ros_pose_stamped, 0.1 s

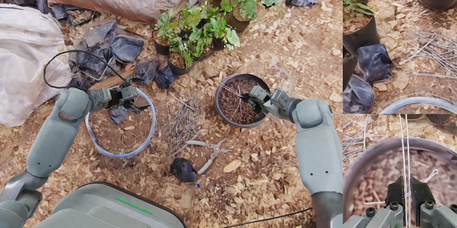R 594 -240 241, 15 56 -81, 98 -20 4, 8. L 470 111 256, 50 -58 -65, -79 -60 -8, 101. Camera 320 -53 1190, 11 5 -99, 37 -93 0
right_pose: {position: {x: 0.5938, y: -0.2395, z: 0.2410}, orientation: {x: -0.732, y: -0.609, z: -0.248, w: 0.176}}
right_gripper: {position: 0.0083}
left_pose: {position: {x: 0.4697, y: 0.1110, z: 0.2559}, orientation: {x: 0.805, y: -0.418, z: 0.391, w: 0.155}}
left_gripper: {position: 0.1011}

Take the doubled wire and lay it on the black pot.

right_pose: {position: {x: 0.6064, y: -0.2571, z: 0.2350}, orientation: {x: -0.754, y: -0.584, z: -0.239, w: 0.181}}
right_gripper: {position: 0.0000}
left_pose: {position: {x: 0.4724, y: 0.1171, z: 0.2544}, orientation: {x: 0.813, y: -0.388, z: 0.403, w: 0.161}}
left_gripper: {position: 0.1014}
